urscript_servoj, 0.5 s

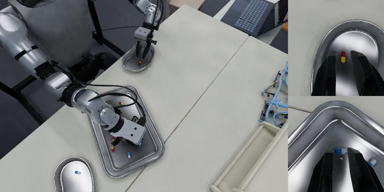R joints -60 -11 -2 29 8 70 5, 431 -110 39, 66 14 -74, 20 -98 -1, 18. L joints 1 66 0 -22 -23 26 -63, 207 161 48, 20 -66 -72, -96 -29 1, 19. Camera 503 -177 563, -28 35 -89, 77 64 1
servoj([-1.0402, -0.1964, -0.0387, 0.5117, 0.1451, 1.2137, 0.0808]) # right
rq_move(200) # right
servoj([0.0181, 1.1535, 0.0002, -0.3860, -0.4082, 0.4511, -1.0925]) # left
rq_move(195) # left

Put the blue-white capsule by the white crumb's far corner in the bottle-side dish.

servoj([-1.0400, -0.1945, -0.0467, 0.4762, 0.1463, 1.2267, 0.0632]) # right
rq_move(215) # right
servoj([0.0157, 1.1565, 0.0105, -0.3817, -0.4237, 0.4559, -1.1048]) # left
rq_move(194) # left
